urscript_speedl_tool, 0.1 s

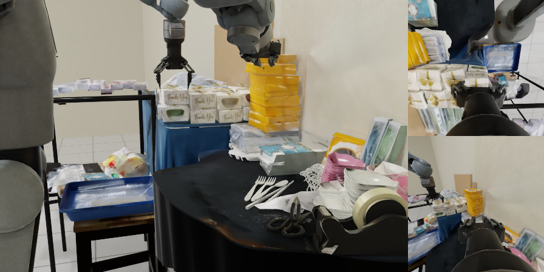R 156 50 958, 28 38 88, 95 -1 -30, 25. L -109 161 1360, -4 98 20, -98 0 -18, 99. Camera 379, 0 24 97, 100 0 0

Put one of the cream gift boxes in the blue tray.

speedl(in_tool([0.000, 0.000, 0.000, 0.00, 0.00, 0.00]), a=5) # right
rq_move(191) # right
speedl(in_tool([0.001, 0.001, 0.027, 0.00, 0.00, 0.00]), a=5) # left
rq_move(9) # left
